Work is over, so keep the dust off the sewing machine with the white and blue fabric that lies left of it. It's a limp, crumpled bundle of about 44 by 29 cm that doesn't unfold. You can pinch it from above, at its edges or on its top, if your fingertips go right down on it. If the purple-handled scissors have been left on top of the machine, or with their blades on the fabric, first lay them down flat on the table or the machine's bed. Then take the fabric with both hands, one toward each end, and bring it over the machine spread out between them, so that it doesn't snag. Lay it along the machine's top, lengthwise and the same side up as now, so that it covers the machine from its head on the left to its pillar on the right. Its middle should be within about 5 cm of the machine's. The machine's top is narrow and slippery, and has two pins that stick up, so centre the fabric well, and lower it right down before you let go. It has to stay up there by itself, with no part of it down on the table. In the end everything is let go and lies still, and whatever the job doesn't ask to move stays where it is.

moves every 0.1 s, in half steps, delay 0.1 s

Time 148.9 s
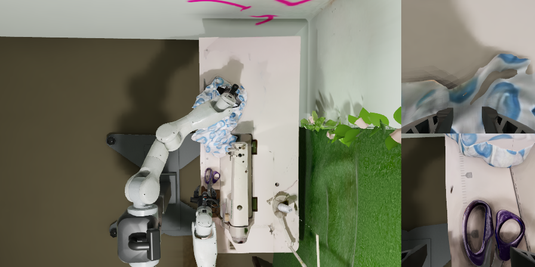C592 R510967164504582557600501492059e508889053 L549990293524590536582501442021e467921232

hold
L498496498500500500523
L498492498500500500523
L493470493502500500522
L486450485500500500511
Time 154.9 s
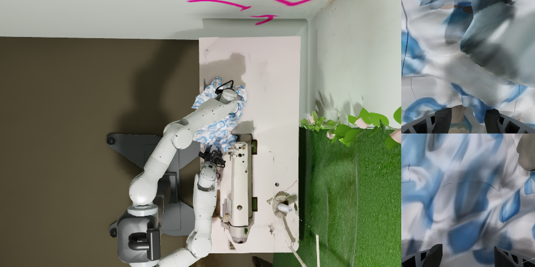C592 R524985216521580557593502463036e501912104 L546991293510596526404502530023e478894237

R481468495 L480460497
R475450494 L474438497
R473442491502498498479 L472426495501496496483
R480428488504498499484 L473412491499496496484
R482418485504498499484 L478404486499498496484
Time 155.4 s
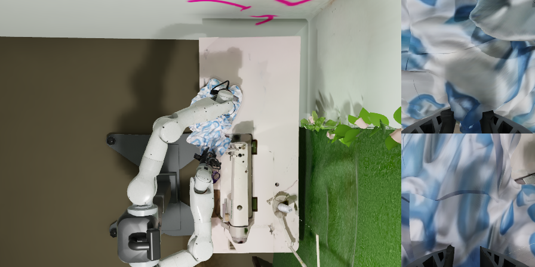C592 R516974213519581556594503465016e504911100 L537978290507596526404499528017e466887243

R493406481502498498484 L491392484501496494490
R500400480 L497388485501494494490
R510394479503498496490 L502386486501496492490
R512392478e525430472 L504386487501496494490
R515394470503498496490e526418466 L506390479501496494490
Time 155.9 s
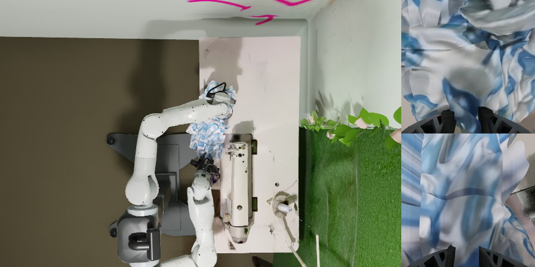C592 R512952208516581557594505467015e508903093 L533952285506596526404499526016e453883247

R523392463501498494490 L507392471501496494490
R521400449 L508402457
R517406440503502494490 L509406447
R516412432503504494490e509414428 L511412439
R515412427e502402421 L504402434e491396484
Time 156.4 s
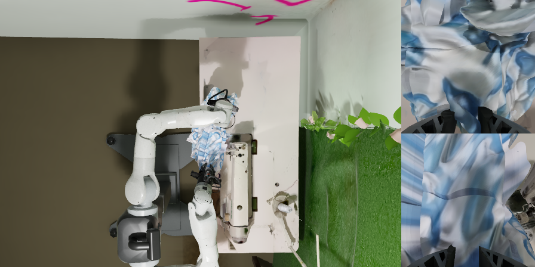C592 R513930195515581557595505468014e512887081 L535933272507597524404500527015e451875246

R522408421501504492490 L502386429505498495490e490386478
R520410422503504494490 L500388431505498495490e489390470
R526420421503502494490 L504410434505496497490
R531430418503500494490e473442412 L506432430502494498490
R540444412503496496490e468458407 L509448424502492498490
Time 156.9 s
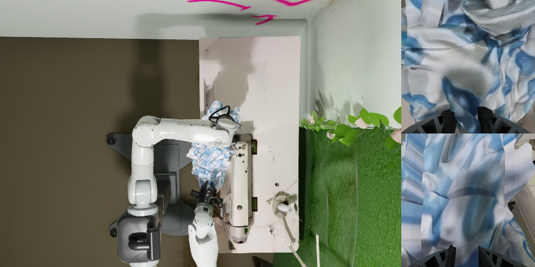C592 R515913175514581557595505470014e509872062 L535912252507597525403500525015e452854240

R551448405501494494490 L510456422503490496490
R553458404503494496490 L510466421503490496490
R556464402503494496490 L510470419502488498490
R560460399503494494490 L511472417502488498490e523440447
R560460401503492494490e445478433 L511472417502488498490e524442443
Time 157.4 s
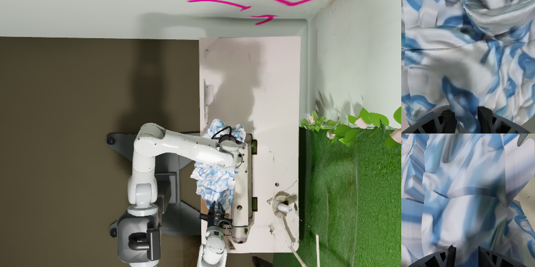C592 R525905151508581558598504480014e498863041 L537904230505597526401501515015e457842230

R561468409503494494490e454486447 L517478426502488498490
R564474416503496496490 L527484430502490498490
R566484426503496496490 L537492438503492496490
R570492435501498496490 L546498445503494496490e545470439
R571500441501498496490e489484496 L551504450502494498490e550474434
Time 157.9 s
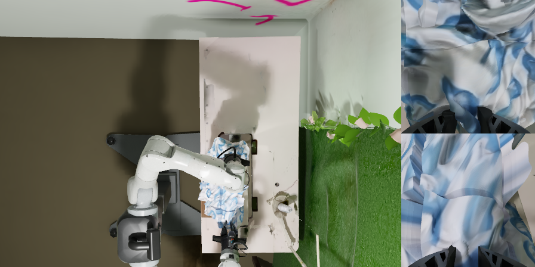C592 R539903132504580559599504488014e491860032 L543902211502597526400501507015e466833218

R572500446e494486501 L554504459504494499490
R565498453501500494490 L549506462502494498490
R558500457499500496490 L545504465
R542502469 L533500475e524490454
R532500479501500496490 L523498486501496496490e512486455
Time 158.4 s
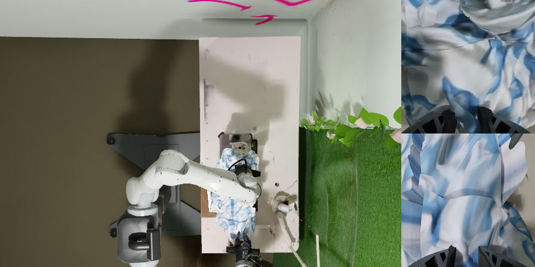C592 R552904121503580560599504490014e490859033 L553905199501597526400500504015e477831206

R516498493 L513494504503496496490
R509496497 L509492508
R506494499 L505494507
R506494499 L505494507
R507494497 L505494505
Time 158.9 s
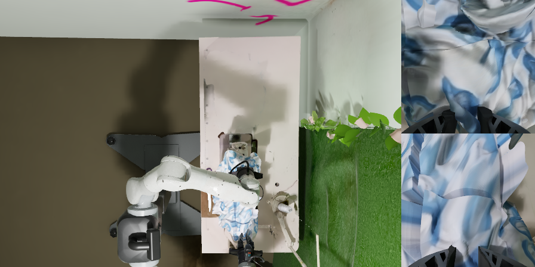C592 R553905120503580561600504491014e491859033 L554904199501596526400501503015e478829202

R507494497 L503494505
R504496499 L503496505
R504496499 L503496505
R502498498 L502498502
hold
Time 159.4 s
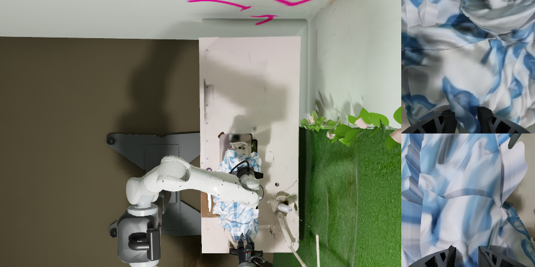C592 R554904120504579561600503491014e491859033 L555904200502596527400501502015e478829202

hold
hold
hold
hold
hold
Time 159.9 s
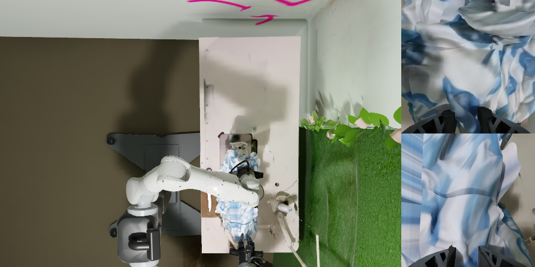C592 R554904120504580561600502490014e491859033 L555904200502596527400502502015e478829202

hold
hold
hold
R500528500 L500522500
R502554498 L502546500
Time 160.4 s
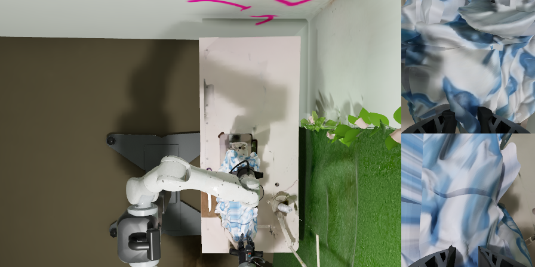C592 R555905120505579561600501490014e491860033 L555905200503596527400502502015e479830202

R500570498 L500558500
R500570498 L500558500502500502490
R502562500498502502490 L508546499502502500490e518508489
R504556501498504502490 L514536500e519508485
R506546501500504502490e509532495 L520526501500504502490
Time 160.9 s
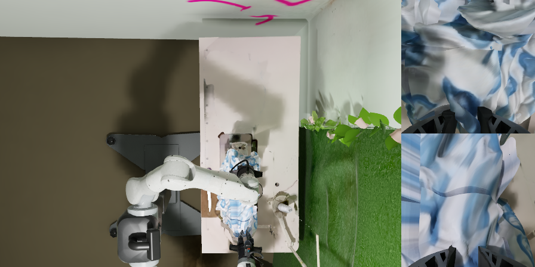C592 R556920119506580560599501488014e492866031 L557916200503596528400503503015e482832201

R504542501502504502490e507532495 L525522498500506502490
R504536503502506502490 L525518498
R504530503 L525516496500506500490
R503522505500502502490 L525514498
R505520505500504502490 L523514498498504500490
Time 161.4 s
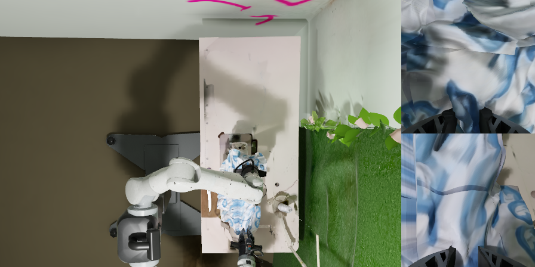C592 R559927119509580559599501484014e493870031 L563920200504596528400502508015e487835199

R501518504 L517512497
R497516504 L511510496e509502485
R497512504502500502540 L505506497500502500540e505498485
R495506505502498502540 L502504502500500500540
R493504505502498502537 L502502500500500500537
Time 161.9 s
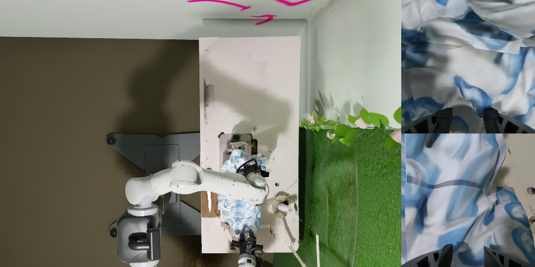C592 R560930119510580559598501482042e494871031 L565922200504596528400502509042e489836197

R495502505500498502517 L502502498500500500517
R495502505500498502505
R495502505
R497502504
R498502502
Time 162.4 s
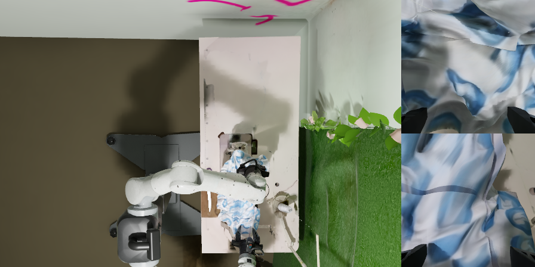C592 R559930119509580559598502483059e494871031 L565922200504596528400502509059e489836197

hold
hold
hold
R498478489 L499476496
R496456479 L498452489
R497440471 L494432487
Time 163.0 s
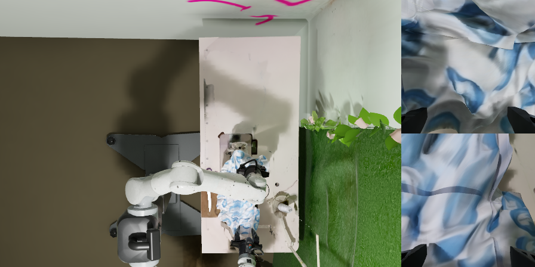C592 R558927118507580559599503484059e493870030 L565918199503596528400501509059e487834196

R493436470 L490430486
R473430469501502496505 L472424485498500498505
R457426468501502496505 L454422484498500498505
R447424466500502498507 L446420484500500498507
R445426468500502498505 L441422488500500500505
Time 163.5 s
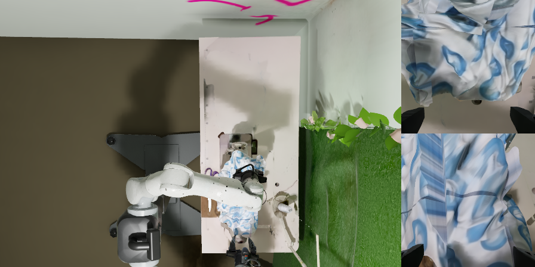C592 R549911111507581559598504483065e485865025 L556900196504596528400501509065e479827195

R459442477 L457442490
R474458483 L471460493e461474479
R488478490 L485482495e476482477
R499490496 L497488506
R500496498 L499498504
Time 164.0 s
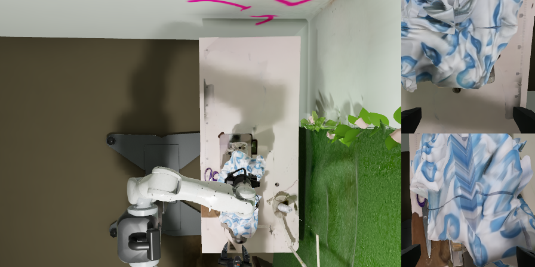C592 R542903108508580559598503483068e479863020 L549892194504596528400501509067e471822193

hold
hold
R502496498
hold
hold
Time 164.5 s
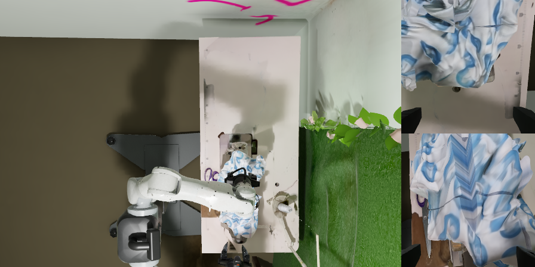C592 R542903108508580559598502483068e478863020 L549891194504596528400501509067e470822193

hold
hold
hold
hold
hold
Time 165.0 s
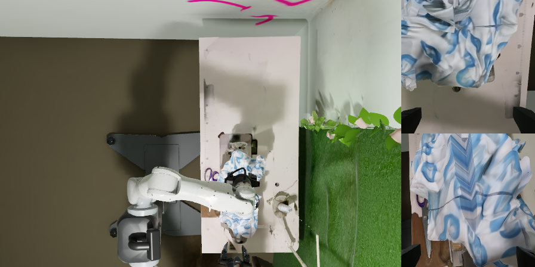C592 R542903108509580559598502483068e478863020 L549891194504596528400501509067e470822193

hold
hold
hold
hold
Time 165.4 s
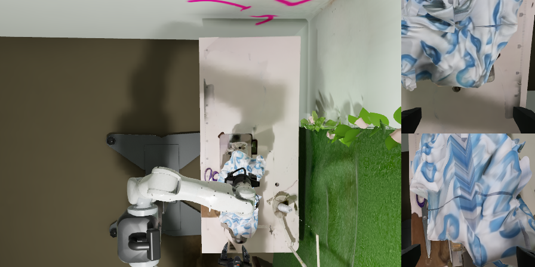C592 R542903108509580559598502483068e478863020 L549891194504596528400501509067e470822193

hold
hold
hold
hold
hold
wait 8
done
